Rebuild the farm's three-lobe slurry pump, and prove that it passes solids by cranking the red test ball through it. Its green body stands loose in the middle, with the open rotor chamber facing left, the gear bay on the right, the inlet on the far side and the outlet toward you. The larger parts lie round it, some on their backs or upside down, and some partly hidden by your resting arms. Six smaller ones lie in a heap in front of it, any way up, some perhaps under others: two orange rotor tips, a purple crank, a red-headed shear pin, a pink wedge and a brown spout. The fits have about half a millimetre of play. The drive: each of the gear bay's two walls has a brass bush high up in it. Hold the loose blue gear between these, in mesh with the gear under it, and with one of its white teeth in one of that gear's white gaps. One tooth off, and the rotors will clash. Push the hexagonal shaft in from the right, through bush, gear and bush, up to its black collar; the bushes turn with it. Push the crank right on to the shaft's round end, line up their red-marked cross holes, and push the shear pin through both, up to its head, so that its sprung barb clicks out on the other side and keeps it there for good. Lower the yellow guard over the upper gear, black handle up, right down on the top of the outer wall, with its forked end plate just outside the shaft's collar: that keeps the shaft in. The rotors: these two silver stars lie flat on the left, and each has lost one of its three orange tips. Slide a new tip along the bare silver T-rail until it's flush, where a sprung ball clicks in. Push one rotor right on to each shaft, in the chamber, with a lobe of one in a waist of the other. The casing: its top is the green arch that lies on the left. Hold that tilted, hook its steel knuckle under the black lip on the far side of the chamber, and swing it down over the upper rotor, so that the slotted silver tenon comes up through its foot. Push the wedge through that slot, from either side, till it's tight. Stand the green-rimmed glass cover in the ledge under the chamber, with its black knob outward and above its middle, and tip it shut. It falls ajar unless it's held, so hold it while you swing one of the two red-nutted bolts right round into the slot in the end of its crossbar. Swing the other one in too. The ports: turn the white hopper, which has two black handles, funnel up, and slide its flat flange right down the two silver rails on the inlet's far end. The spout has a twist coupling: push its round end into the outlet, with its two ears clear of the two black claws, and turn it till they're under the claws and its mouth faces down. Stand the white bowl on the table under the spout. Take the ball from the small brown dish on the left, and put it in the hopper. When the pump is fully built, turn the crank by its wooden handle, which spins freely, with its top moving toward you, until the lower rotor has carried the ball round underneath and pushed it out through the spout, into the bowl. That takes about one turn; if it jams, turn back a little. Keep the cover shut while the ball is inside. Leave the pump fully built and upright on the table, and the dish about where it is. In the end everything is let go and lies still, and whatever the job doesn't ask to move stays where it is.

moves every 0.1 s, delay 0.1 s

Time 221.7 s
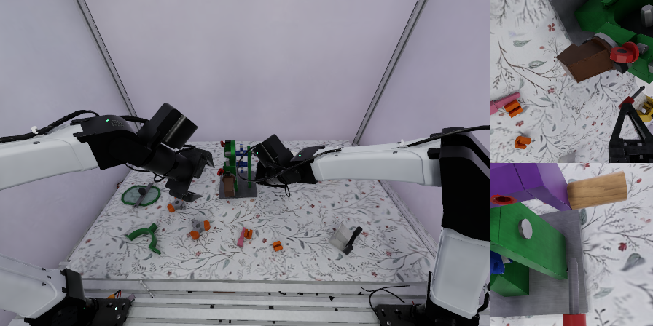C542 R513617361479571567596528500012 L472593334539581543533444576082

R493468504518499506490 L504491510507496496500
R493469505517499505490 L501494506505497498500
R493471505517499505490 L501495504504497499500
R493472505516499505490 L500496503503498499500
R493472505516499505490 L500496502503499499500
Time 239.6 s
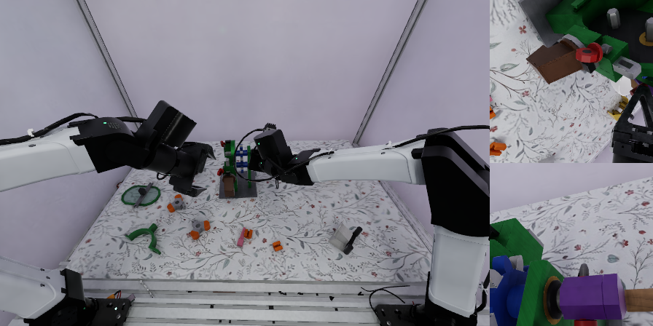C542 R506606373472548583593534511025 L473590337540577550529438573082

R503501499
R503499500
R503499500
R502499500
R502499500
R502498500
R502499500
hold
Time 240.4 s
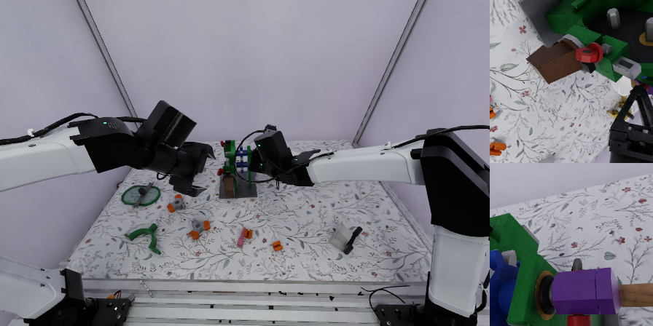C542 R507607373473549583594533511025 L473590337540577550529438573082

hold
hold
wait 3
R504492489500500500528
R508485478500500500528
R523483476501500500517
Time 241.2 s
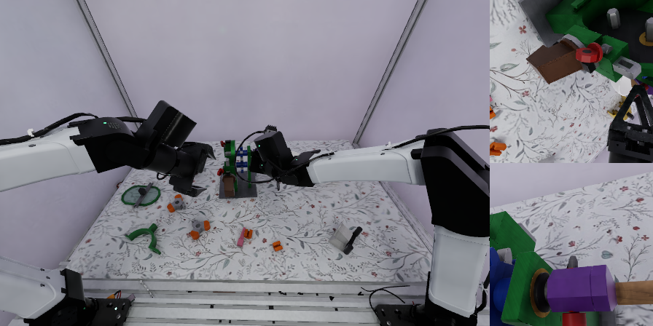C542 R508608372474550583594532510043 L473590337540577550529438573082

R531479478
R528483484502500502500
R530489495503500502500
R533496502503499501500
R540502505503499500500
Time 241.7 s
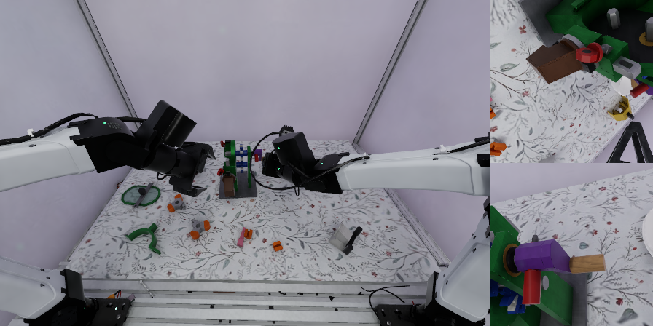C542 R521603364476550583595530509052 L473590337540577550529438573082

R525497505503497502500
R520492506505495503500
R519491506507494504500
R529496505506494503500
R520494506506495503500
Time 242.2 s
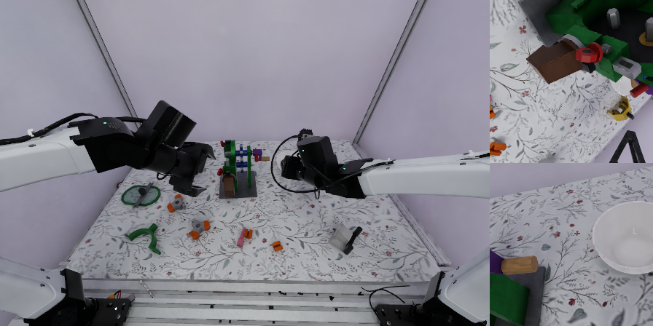C542 R539608365480551584596526507052 L473590337540577550529438573082

R519492509507495503500
R518493510508494503500
R526499509508493502500
R519496509507494502500
R518494511509494502500
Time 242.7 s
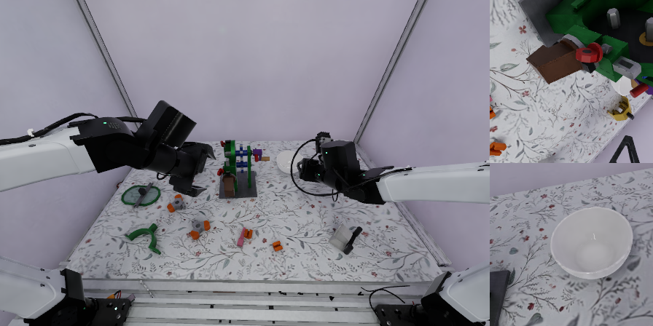C542 R554611367483549585597523507052 L473590337540577550529438573082

R516494512510492501500
R524498512511492500500
R519495512509494501500
R517493513511493500500
R516493514512492500500
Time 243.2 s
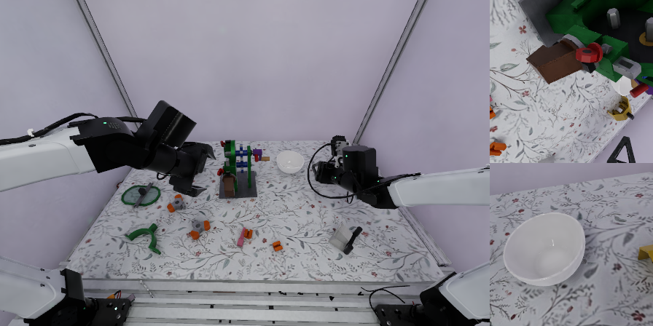C542 R566614370484545588598519508052 L473590337540577550529438573082

R524500514513492498500
R519501512510494498500
R517504513510493497500
R516505513511492496500
R522508514511492495500
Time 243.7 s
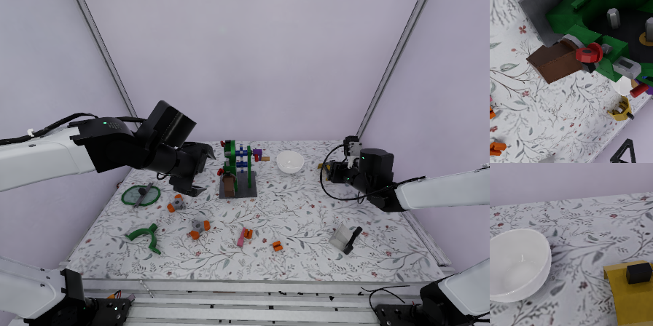C542 R577615373483538591598514512052 L473590337540577550529438573082

R520507512509494496500
R513502511510493496500
R506498510510492497500
R507500509509493497500
R508502508507494497500
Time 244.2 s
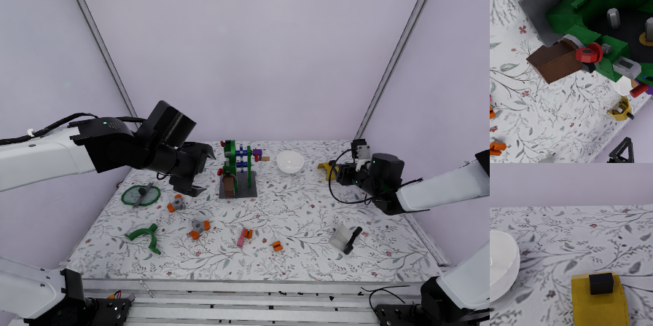C542 R588619376486533593599507512052 L473590337540577550529438573082

R506502507507494498500
R502501506506494498500
R501502505506494499500
R501502504505494499500
R501503504505494499500
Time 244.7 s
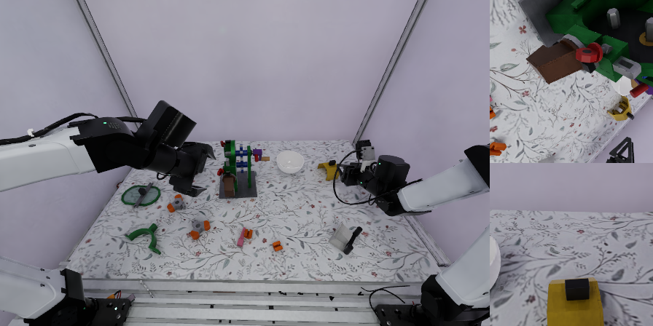C542 R592620377487530595599503513052 L473590337540577550529438573082

R501503504504495499500
R498503504504495499500
R495502503503495500500
R494502503503495500500
R494502502503495501500
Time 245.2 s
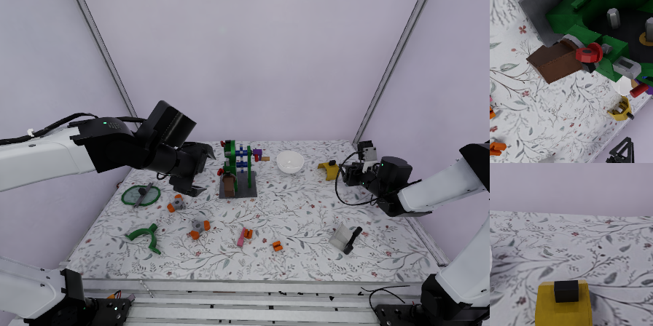C542 R594620378487528595599501514052 L473590337540577550529438573082

R494502502502495501500
R494502502502495501500
R495502501501496501500
R496499502502497501500
R498498501
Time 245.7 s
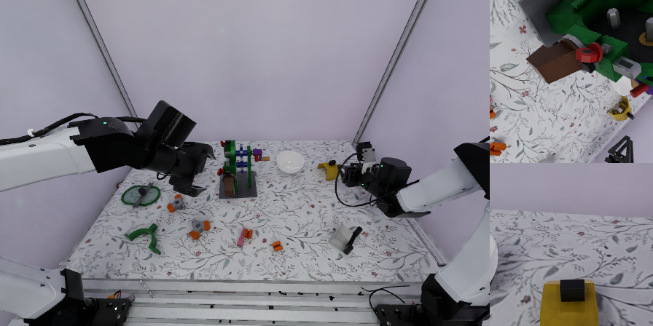C542 R593621378483527595599501517052 L473590337540577550529438573082

R499498501
hold
hold
hold
hold
